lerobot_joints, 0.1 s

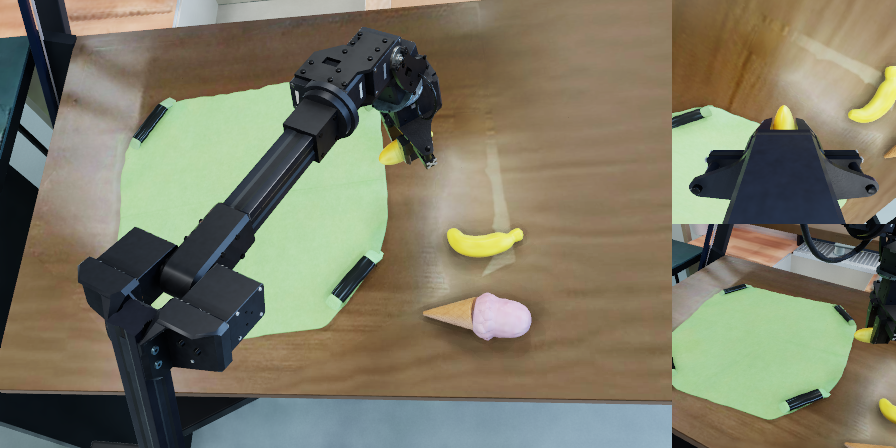R joints -21 26 -10 -1 70 36, 380 -150 65, 2 1 -100, -84 -54 -2, 21. Camera -9 -261 730, 40 23 -89, 11 -97 -21
{"j1.pos": -21.5, "j2.pos": 26.5, "j3.pos": -10.0, "j4.pos": -1.3, "j5.pos": 70.3, "j6.pos": 35.6, "grip.pos": 38}

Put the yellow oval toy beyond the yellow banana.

{"j1.pos": -25.0, "j2.pos": 29.4, "j3.pos": -12.8, "j4.pos": -1.7, "j5.pos": 71.1, "j6.pos": 42.2, "grip.pos": 26}
